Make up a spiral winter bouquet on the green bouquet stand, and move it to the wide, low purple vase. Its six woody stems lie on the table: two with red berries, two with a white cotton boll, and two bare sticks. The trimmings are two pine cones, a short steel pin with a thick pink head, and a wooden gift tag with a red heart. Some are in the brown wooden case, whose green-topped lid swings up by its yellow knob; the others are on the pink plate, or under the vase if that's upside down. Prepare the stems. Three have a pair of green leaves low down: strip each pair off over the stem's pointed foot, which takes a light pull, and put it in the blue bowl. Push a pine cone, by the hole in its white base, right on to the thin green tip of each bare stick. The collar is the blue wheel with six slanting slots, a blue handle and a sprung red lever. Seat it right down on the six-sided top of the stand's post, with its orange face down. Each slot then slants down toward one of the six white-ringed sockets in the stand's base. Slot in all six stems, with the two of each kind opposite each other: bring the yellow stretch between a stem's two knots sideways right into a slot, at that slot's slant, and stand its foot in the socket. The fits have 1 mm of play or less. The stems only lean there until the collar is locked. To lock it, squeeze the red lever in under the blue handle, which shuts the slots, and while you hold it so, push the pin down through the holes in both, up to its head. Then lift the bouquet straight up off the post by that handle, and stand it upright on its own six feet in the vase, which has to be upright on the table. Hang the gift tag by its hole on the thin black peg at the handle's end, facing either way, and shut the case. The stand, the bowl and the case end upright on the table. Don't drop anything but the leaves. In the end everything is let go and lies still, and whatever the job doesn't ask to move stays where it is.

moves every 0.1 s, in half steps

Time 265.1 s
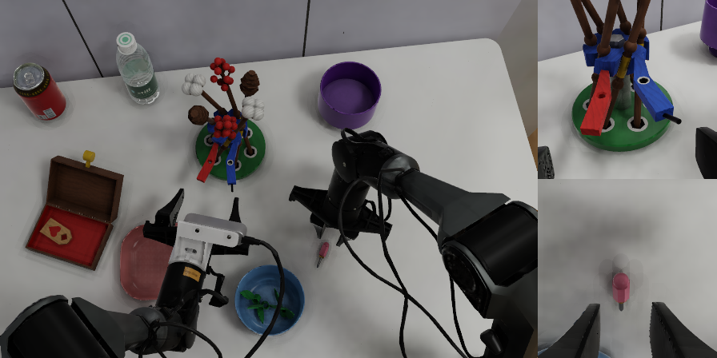C569 R525743313491597477592499460028 L475728327517534593598501482084

R495492487
R495494491
R497496494
hold
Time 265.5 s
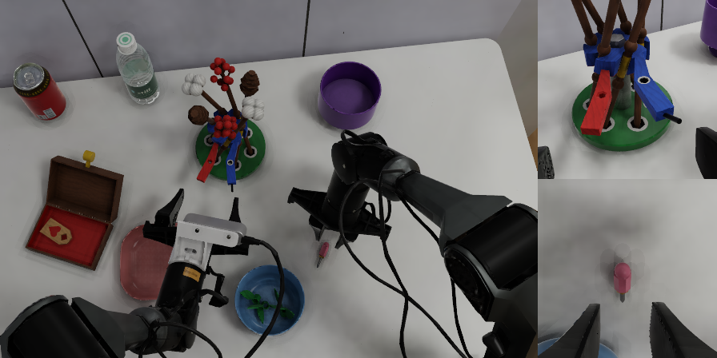C569 R524742312490597476592500460028 L475728326517534593598500482084

hold
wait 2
R500510500507500495500
R498520500515500492500
R494532499525500491500
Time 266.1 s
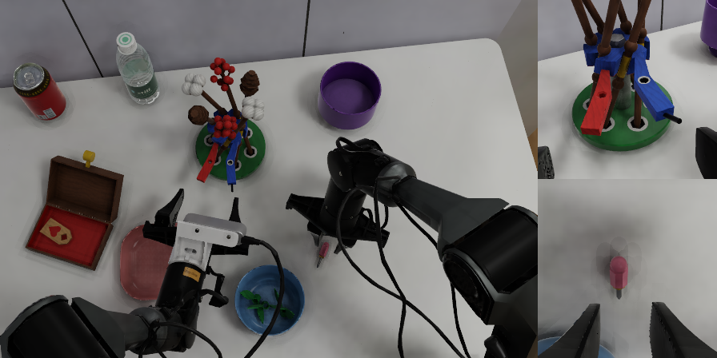C569 R524744310492597478592498461028 L475728326517534593598500482084

R494540503534500488500
R491544507529500491500
R493544507523500495500
R495538507512500497500
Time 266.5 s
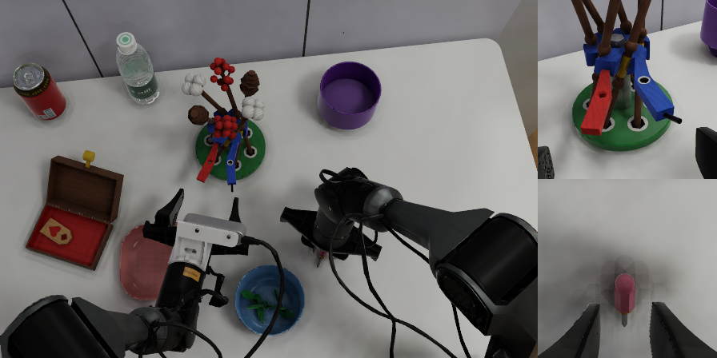C569 R522750309496600492592500460028 L475728326517534593598500482084

R499538506506498499500
R501528506
R501518506
R501512506
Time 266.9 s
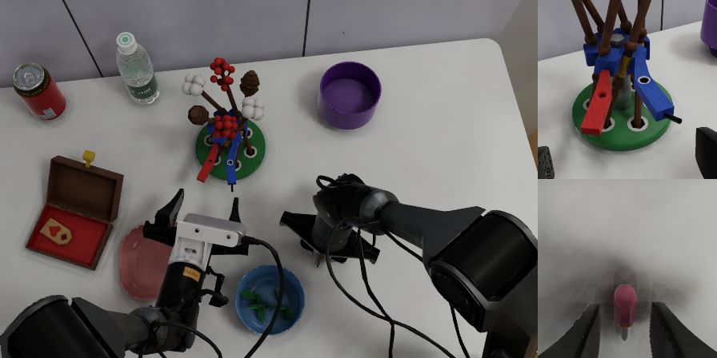C569 R522752309497600492592500460028 L475728326517534593598500482084

R501512506
R501512506502500498494
R501512506502500498494
R502508504502498498488
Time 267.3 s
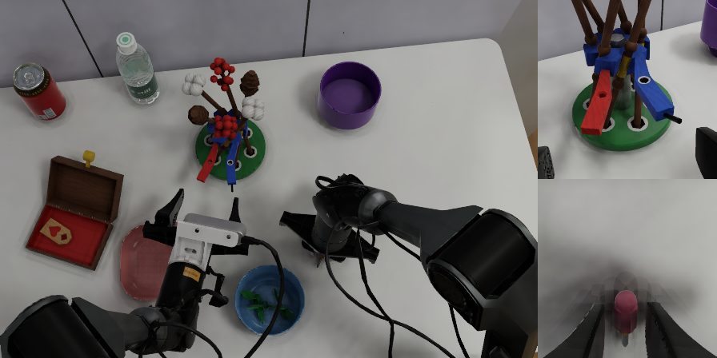C569 R522753309497600493592500460021 L475728326517534593598500482084

R502504502502498498488
R500502502500500500490
R500502500500500500492
R500502500500500500494
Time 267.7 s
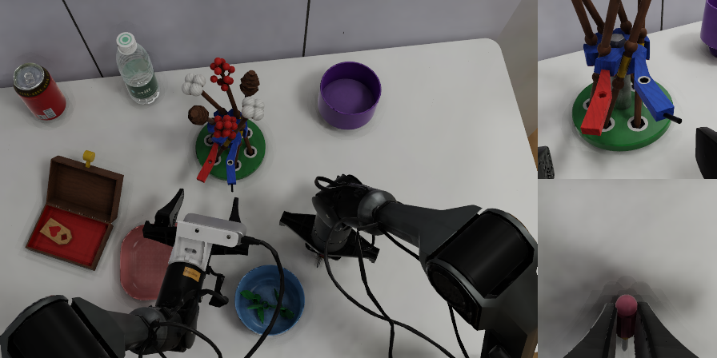C569 R522754310498600494592500461011 L475728326517534593598500482084

R500502500500500500494
R500502500500500500495
R500502500500500500504
hold
hold
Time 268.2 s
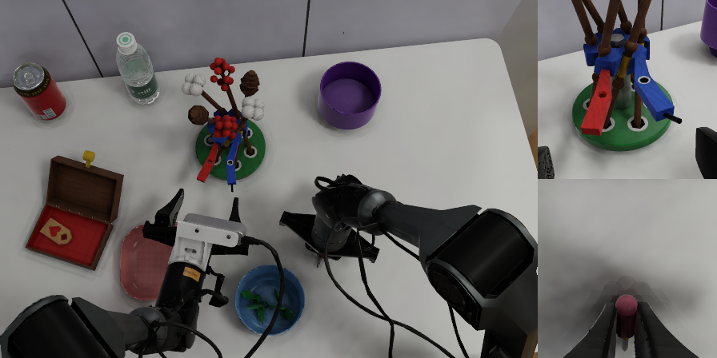C569 R522754310498600494592500461011 L475728326517534593598500482084

R500488500
R500474500
R502456500
R500436502
R498432504
R498438504
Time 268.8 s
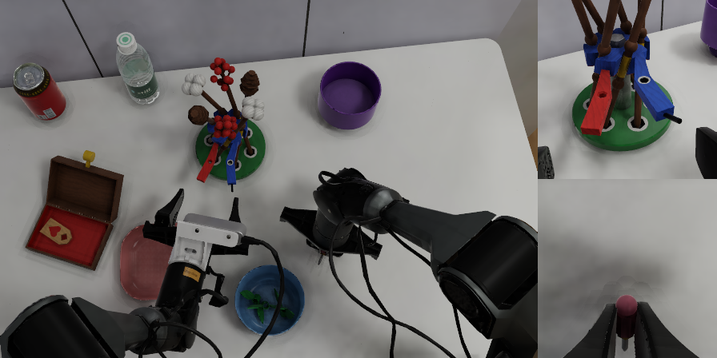C569 R523747310498600493592499461011 L475728326517534593598500482084

R500456502
R500470502
R498478502
R498480504
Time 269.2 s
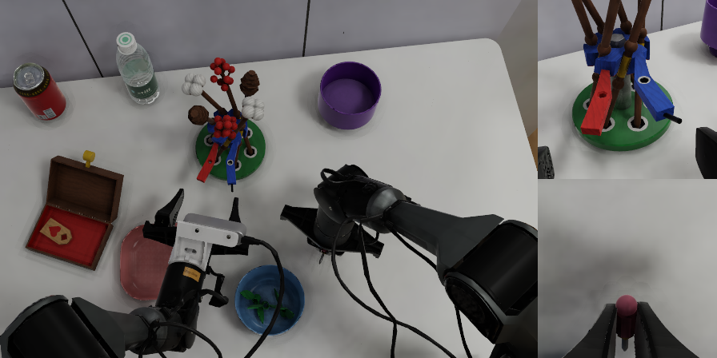C569 R523745310498600493592499461011 L475728326517534593598500482084

R498480504
R498480504
R498484504
R500492502
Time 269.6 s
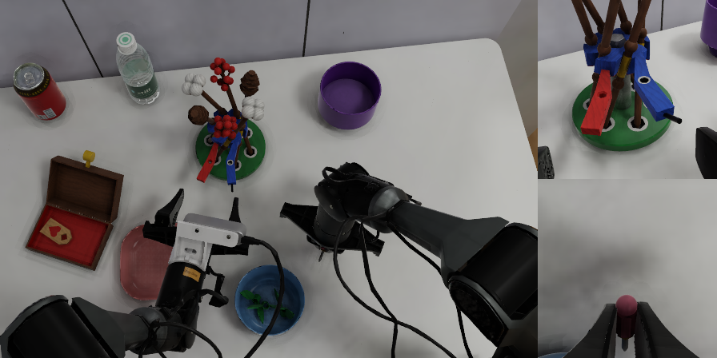C569 R522743310498600494592500461011 L475728326517534593598500482084

hold
hold
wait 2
L503502508
R500500500 L508506515498502502500
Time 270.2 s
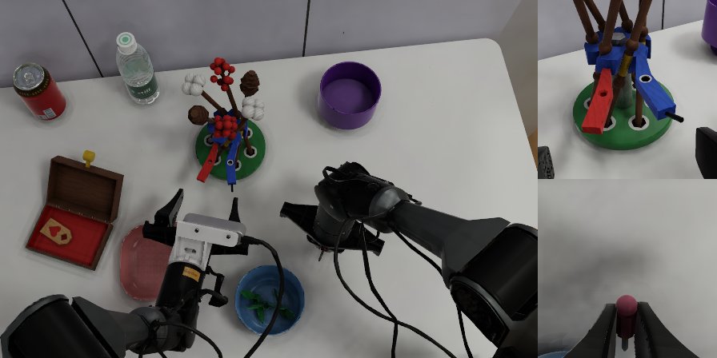C569 R522743310497600494592500461011 L474728327517534593598501482084

L513508528
L518508536
L523510541
L523510541
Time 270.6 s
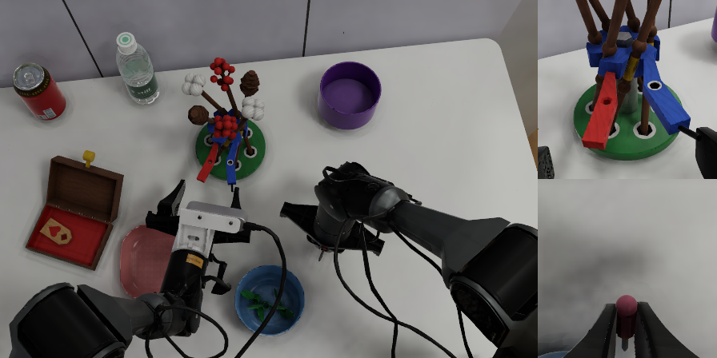C569 R522743310497600494592500461011 L475731332515535592599500484084

L522508537
L520506531
R508502517506496497500 L518502518
R514506534513492493500 L515498510
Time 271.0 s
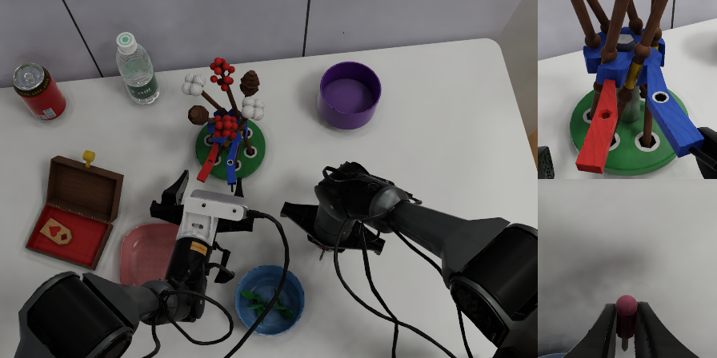C569 R523743310498600494592500462011 L476732336515535592599500484084

R523508557524484489500 L514498504500504502484
R529508574530476485500 L512496503500504500484
R528506586534472486500 L514496504500502500485
R527504592534468486500 L516494504500498500492
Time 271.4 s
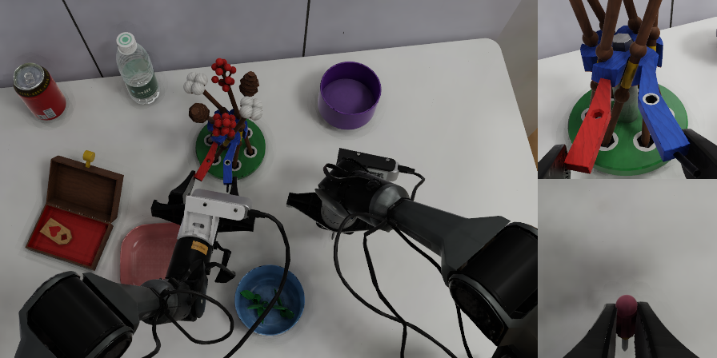C569 R528742322506599511597497475011 L476733337515536592599500484064

R517496593534466486500 L516494502502496500490
R507490593534466488500 L516492502502492500492
R490476585531468494500 L514492502502490498489
R476466580528470499500 L514490502504492498492
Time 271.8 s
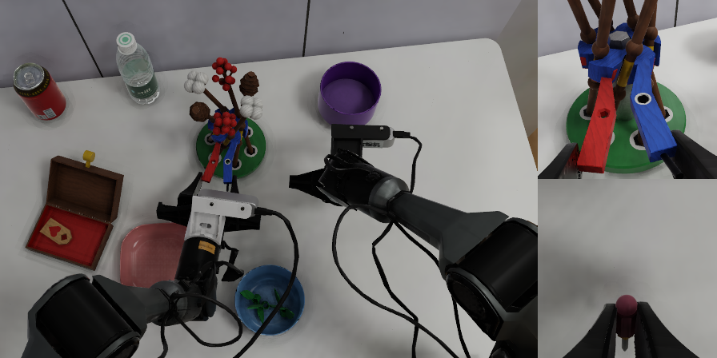C569 R529739334509595529599494490011 L477733337511536592599501488052

R472468565524474503500 L512490501504494498500
R463464558521478507500 L512490501504494500492
R455458555521480513500 L512490501504492500493
R451452555520480515500 L512488503504492500500
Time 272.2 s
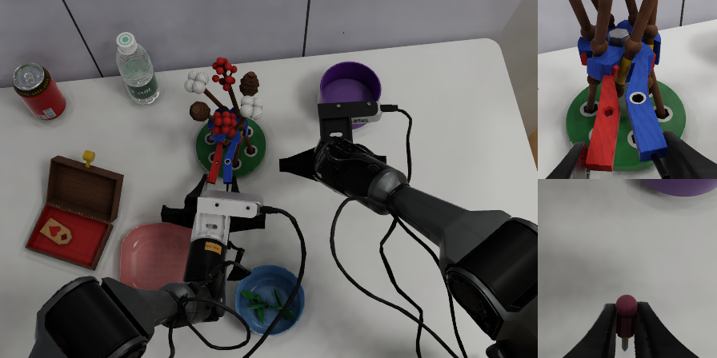C569 R523732345500591542600498504011 L478733336507537593600501493043

R449448556524478517500 L512488503504492500492
R449442558526478519500 L512488503504492498492
R453444553526482519500 L512488503504492498500
R455438557530480518500 L512488503504492498492
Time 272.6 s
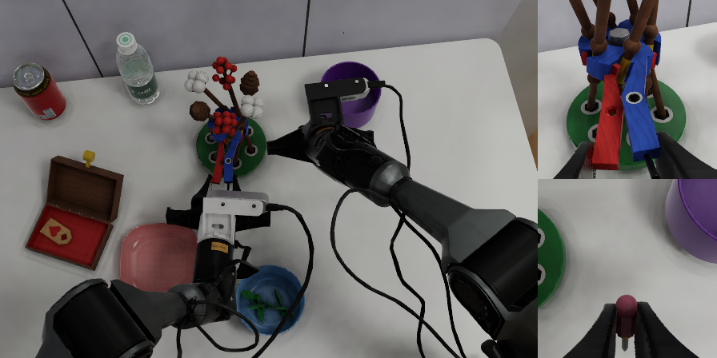C569 R516725352489585551599505513011 L479733336503537593600501497036

R457436559532478516500 L512488503504492500492
R466444550529480514500 L510488503504494500500
R468444553531478512500 L510488503504492500492
R467442556535474510500 L510490503504490498492
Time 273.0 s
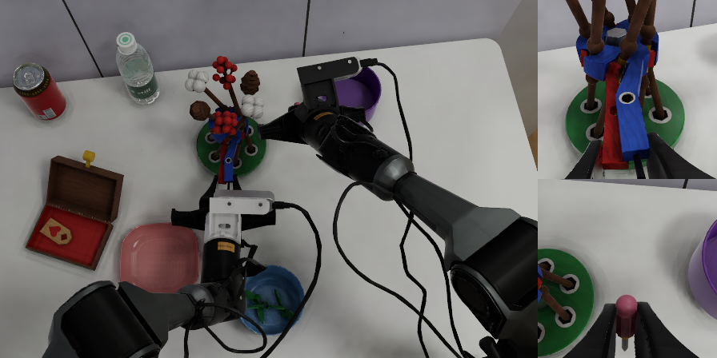C569 R510717361476575562596509526011 L481733336499537593600501501024

R467436558541470509500 L512490503504488498489
R469438557543468507500 L510490503504488500492
R472450549540466505500 L508490503504490500500
R475460541536464502500 L504490502504490500500
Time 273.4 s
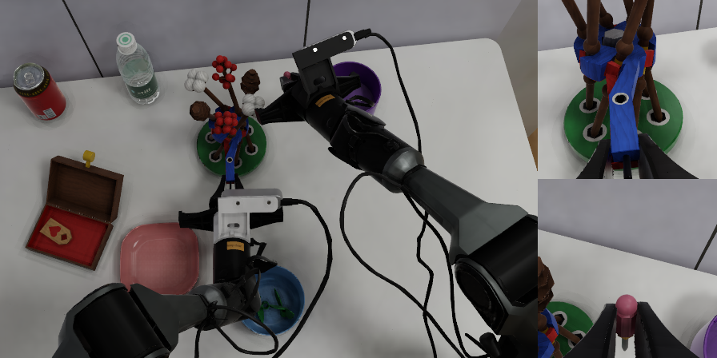C569 R505707370462559572590504544011 L483733336494536593600502506015

R476474531532462498500 L502490502504494498500
R479486524531460496500 L500490502
R482502514527456491500 L500492502502498498485
R487514507524454489500 L500492502502498498485
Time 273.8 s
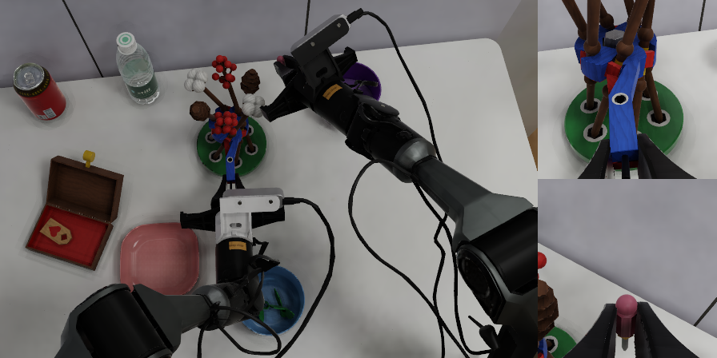C569 R503703374450548572580494560011 L483733336493536593600502507014

R495536493516454486500 L500492502502498500487
R500552486510454485500 L500492502502498500487
R509572475502452482500 L500492502502498500487
R516584468496452481500 L498494502
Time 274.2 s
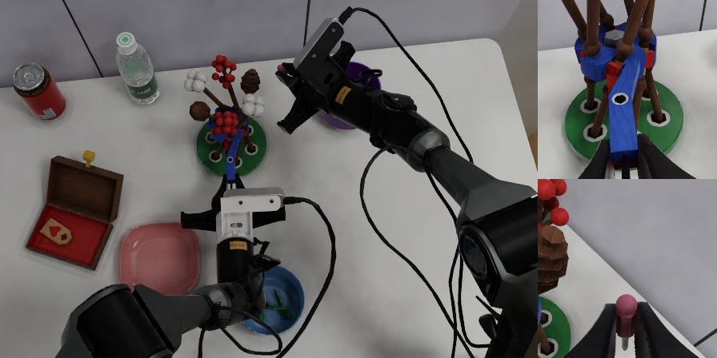C569 R503708373437547562561481577011 L483733336492536593600502508014

R517592460490452485500 L500494502
R516594452485452488500 L498494500
R501580444482454498500 L498494500
R485564438481454506500 L500494500
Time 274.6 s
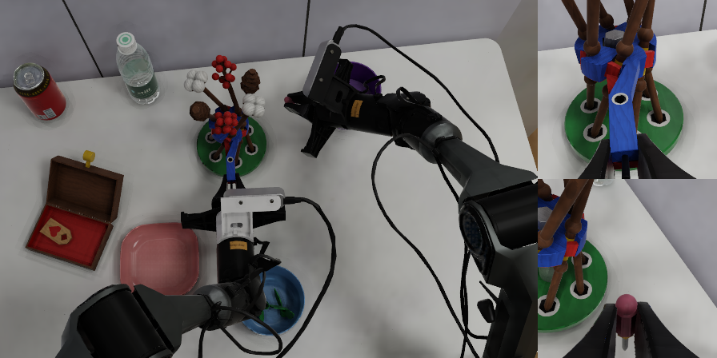C569 R506723365427556539535482592011 L483733336492536593600502508014

R465536435482456518500 L498494502
R454514434483456526500 L498496502
R446494433486458533500 L500496500
R444482433488460535500 L500496500
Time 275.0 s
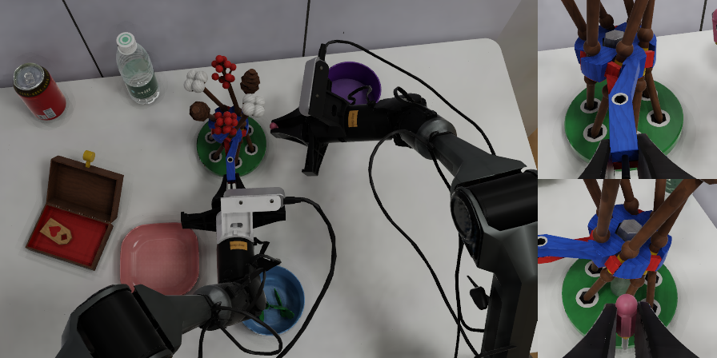C569 R499725354414549515514493599011 L483733336492536593600502508014

R447472435490464537500 L498496500
R453464442490468537500
R463470457492478529500
R464474467493482525500
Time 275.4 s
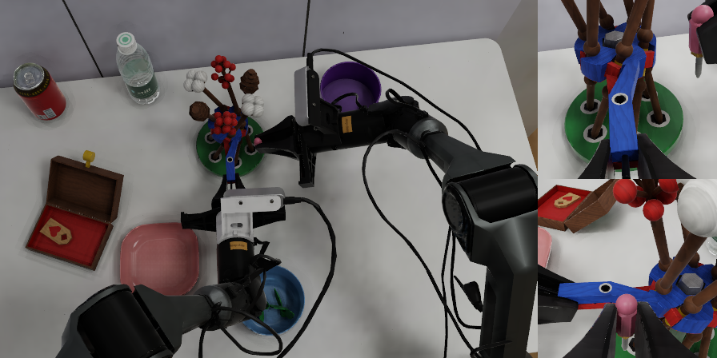C569 R493721347407536500500499600011 L483733336492536593600502508014

R465480474495486522500
R468482478496488520500
R472488485496494514500
R473492493495498509500
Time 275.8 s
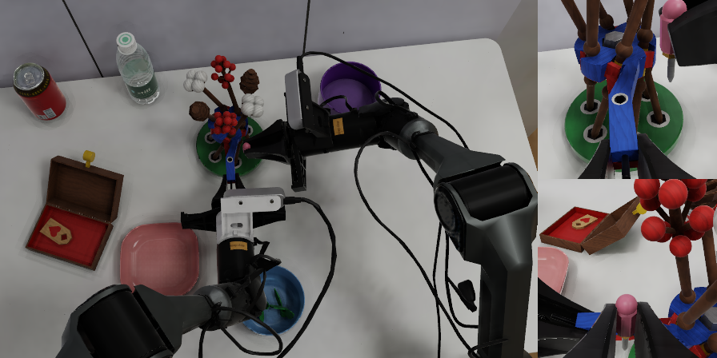C569 R488718343404529494494499600011 L483732336492536593600502508014

R474496497495500507500
R476500499495500505500
R484502502495500505500
R484502502496502503500
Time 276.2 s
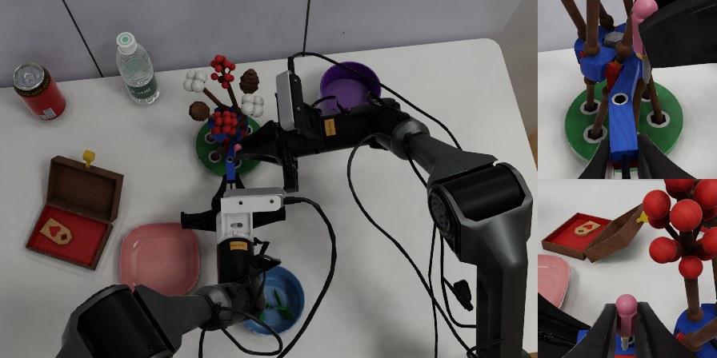C569 R485718342404528493492499600011 L483732336492536593600502508014

R484502502496502503500
R482502502496502503500
R486502502495502505500
R492502503495502505500
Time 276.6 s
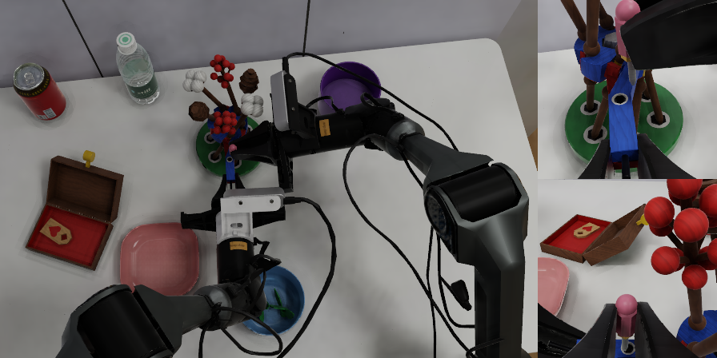C569 R483718342404528493492499600011 L483732336491536593600502509014

R496502503496502503500
R496502503494502503500
R496502503494502503500
R496502502496502503500
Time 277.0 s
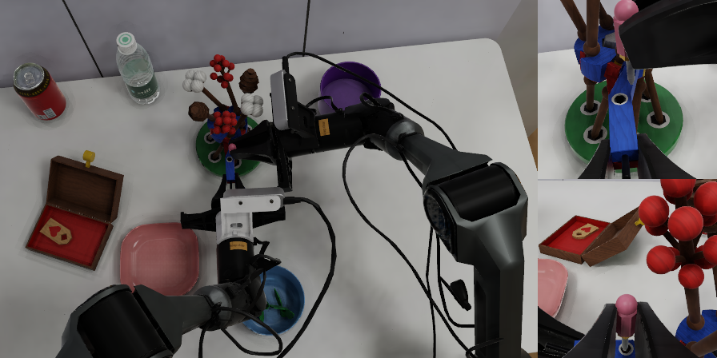C569 R483718343404528493493500600011 L483732336491536593600502509014

hold
hold
hold
hold
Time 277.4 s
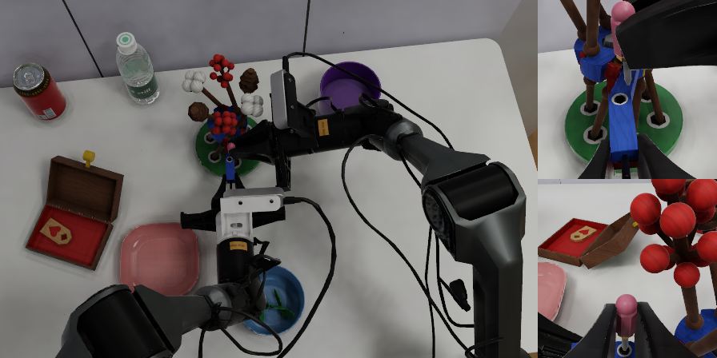C569 R482718343404527494494501600011 L483732336491536593600502509014

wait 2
R498502496
R498504496502498500500
R497504496504500500500
R495506495506500499500
R494506497
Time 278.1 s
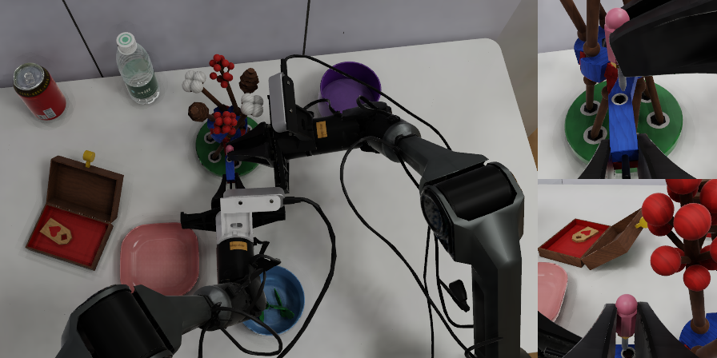C569 R482719342404526494493499600011 L483732336491536593600502509014

R494506499
R498506504
R500506504
R502506504
R502506504
R502506504
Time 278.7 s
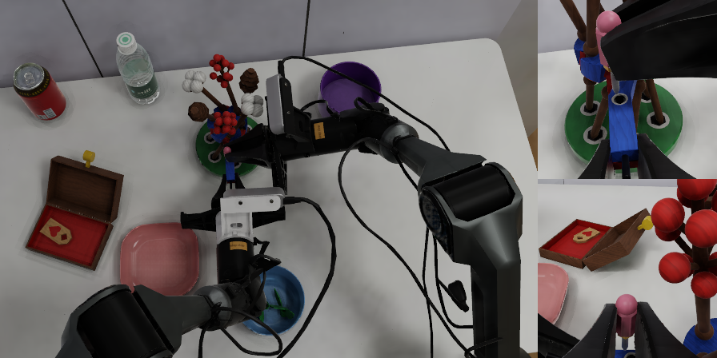C569 R481719341404526493493498600011 L483732336491536593600502509014

R502506504
R502504504
hold
hold
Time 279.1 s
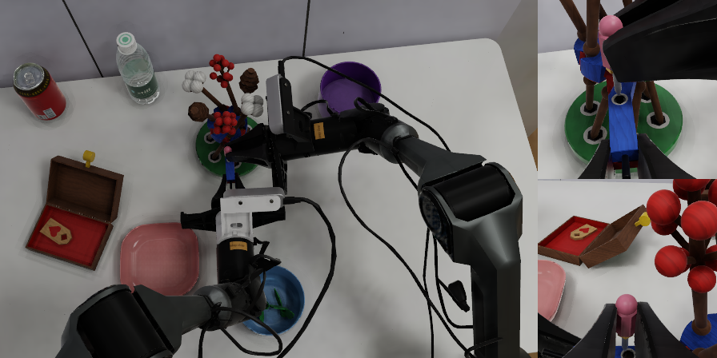C569 R481719342404527494493498600011 L483732336491536593600502509014

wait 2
R500502500
R500504500
R502506502500502500500
R502506504
R502506504
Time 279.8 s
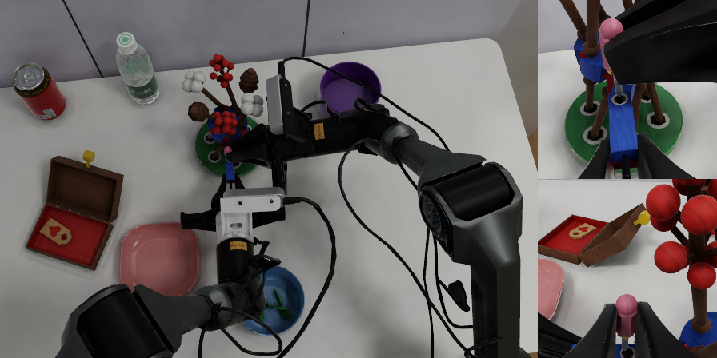C569 R481720342404527495494498600011 L483732336492536593600502509014

R502504504500504500500
R502502502
R502502502
hold
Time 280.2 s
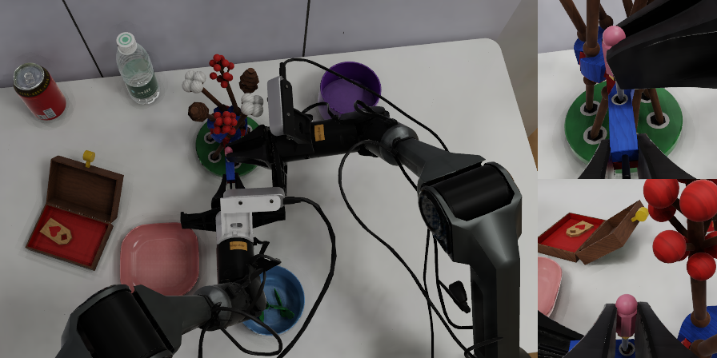C569 R481721342404527496495498600011 L483732336492536593600502508014

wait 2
R500498502
R500502502
R498504502500498500500
R498506502
R498508502
R498508502
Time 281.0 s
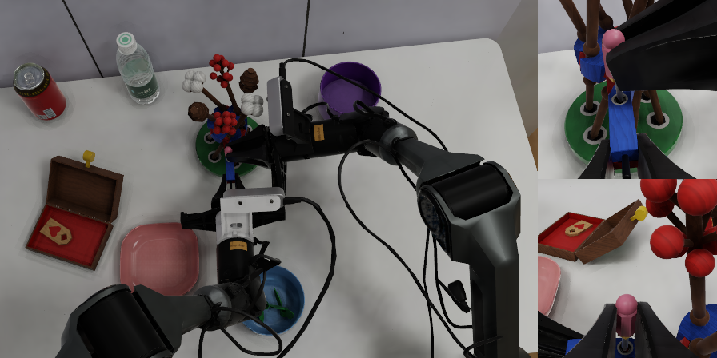C569 R481721343404527496496498600011 L483732336492536593600502508014

R498504502
hold
hold
hold
R498504502
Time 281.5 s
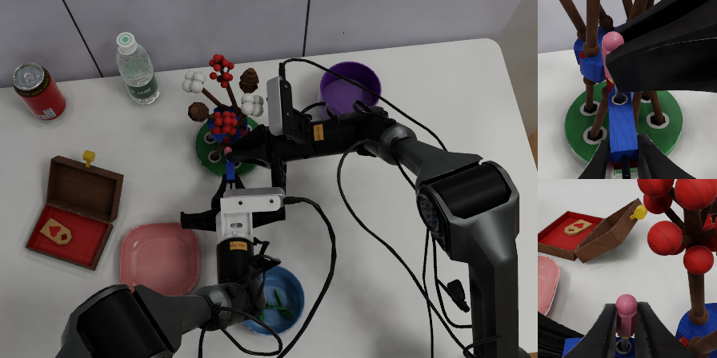C569 R481722343404527496495498600011 L483732336492536593600502508014

R500506502
R500510500
R500514500
R500518502
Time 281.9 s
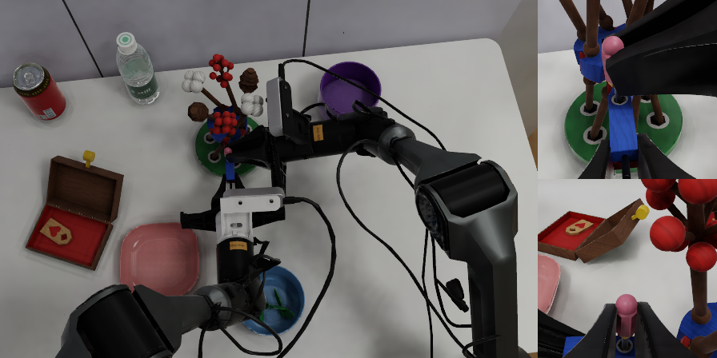C569 R481723343404527495495498600011 L483732336491536593600502509014

R500520502
R500518502500500498500
R500514502
R500512502
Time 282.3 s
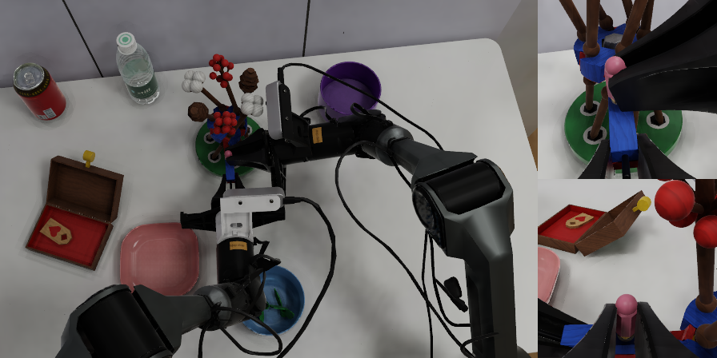C569 R481725343404528495494498600011 L483732336491536593600502509014

R500510502
R500508502
R500506502
R500508502
R500508502
R500508502
R500506502
R502506500
R502506502
R502506502
R502506502
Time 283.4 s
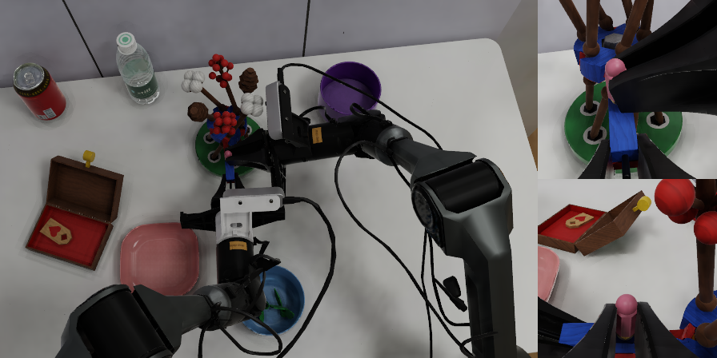C569 R481726343404527495494498600011 L483732336491536593600502509014

R500504500
R502504500
R500504500
R500504500
R502504500
R500504500
R500504500
hold
R500502500498500498514
R500502500498500498514
R500500498498500500509
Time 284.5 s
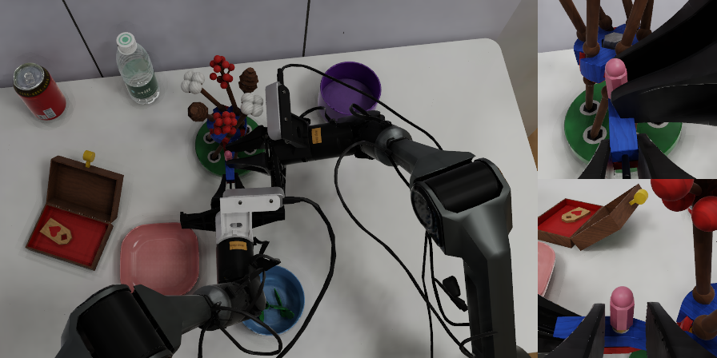C569 R481727344404529496495498600023 L483732336491536593600502509014

R500494496
R500494496
R500494496
R500494496
R500494498
R505492495
R511488493500496502500
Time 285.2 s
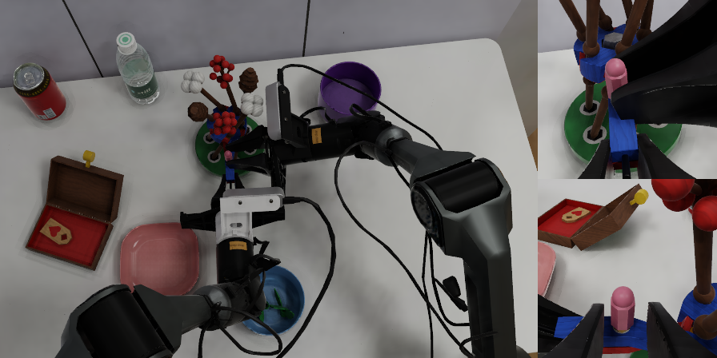C569 R481727343404529496495498600024 L483732336491536593600502509014

R521484494
R527480495
R532476498
R532472500
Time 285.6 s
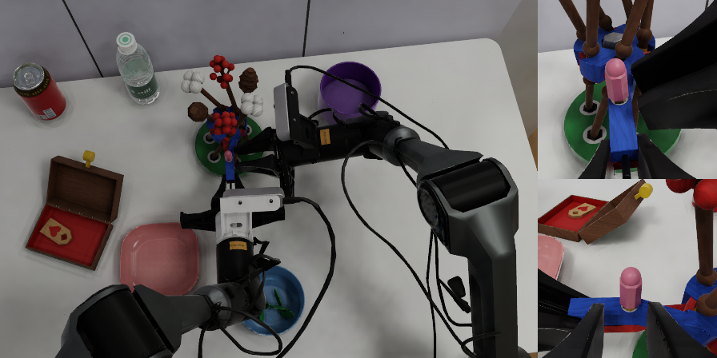C569 R485727343405529495494500600024 L483732336491536593600502509014

R528470501
R522470501503498504500
R518472498503498504500
R518472498503498504500
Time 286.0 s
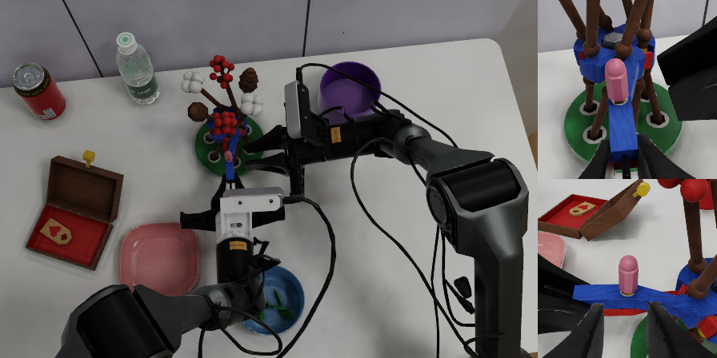C569 R488726343405529495495501600024 L483732336491536593600502509014

R518472498503496504500
R518472500505496505500
R512474499506496503500
R506476499506496503500
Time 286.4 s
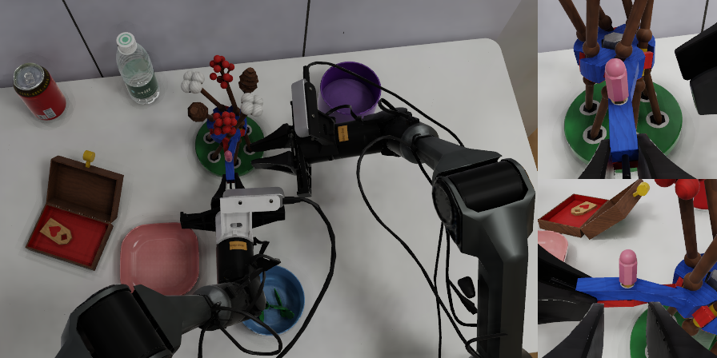C569 R491725343405529495495501600024 L483732336491536593600502509014

R502476498503498504500
R502476498503498504500
R502476498503498504500
R500476500503498504500
